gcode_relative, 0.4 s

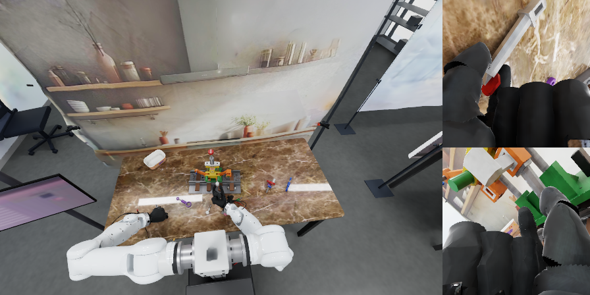R 453 -42 106, 99 -13 -4, -13 -99 -4, 19, tips 12 -129 205, 18 -157 188, -24 -127 100, -12 -128 91, 9 -120 81. L 330 359 11, 26 16 -95, 50 -87 -1, 19, tips -19 130 201, -11 149 191, -28 125 101, -16 123 93, 2 118 87. Camera -116 -40 1262, 62 -4 -79, -9 -100 -2

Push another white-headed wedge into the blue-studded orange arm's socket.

T1 G91 G1 X-4.5 Y15.8 Z10.2 A-1.5 B-2.7 C2.3 S36.9
T1 M100 (thumb) -4.5 4.5 2.5
T1 M100 (index) -2.4 -5.3 3.5
T2 G91 G1 X0.9 Y0.2 Z13.6 A0.0 B0.2 C-0.1 S27.8
T2 M100 (thumb) -1.9 -1.7 0.7
T2 M100 (index) -1.0 2.2 1.4
